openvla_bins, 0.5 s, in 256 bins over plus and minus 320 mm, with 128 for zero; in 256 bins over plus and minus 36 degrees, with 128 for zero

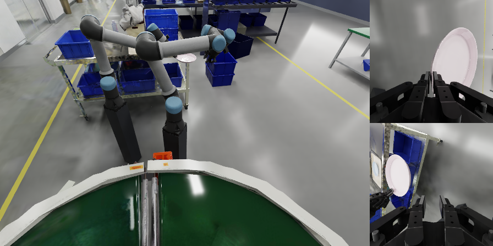R 160 -475 1327, -37 17 92, 41 91 0, 24. L -84 -583 1550, 60 53 60, 80 -44 -41, 6. Camera 976, 1 -72 -69

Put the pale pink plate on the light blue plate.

128 128 128 128 128 128 72 95 101 167 128 96 95 0
